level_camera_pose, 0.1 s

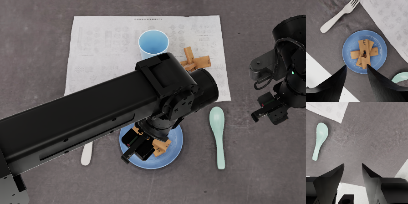R 275 580 278, 17 98 10, 89 -19 42, 41. L -2 617 230, -14 99 8, 65 3 76, 45. Camera 712, 1 89 45, 100 -1 0
R569645319517598510589481542041 L500654308486599508565503576045

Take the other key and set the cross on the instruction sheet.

R577646311504600501599496512042 L508659308482598511554501584046
